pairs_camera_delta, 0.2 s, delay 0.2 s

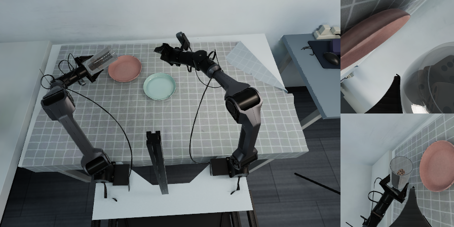R -46 -277 911, -76 -30 58, 47 36 80, 47. L -399 -266 1065, 62 -58 53, -54 -80 -25, 80. Camera 937, -2 -46 -89

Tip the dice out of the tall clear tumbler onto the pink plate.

R: position x=+0 y=+0 z=+0 rotation rx=-0.1 ry=+0.0 rz=-0.1 grip=-1 | L: position x=-18 y=+5 z=+24 rotation rx=+0.3 ry=-10.0 rz=+4.7 grip=-40
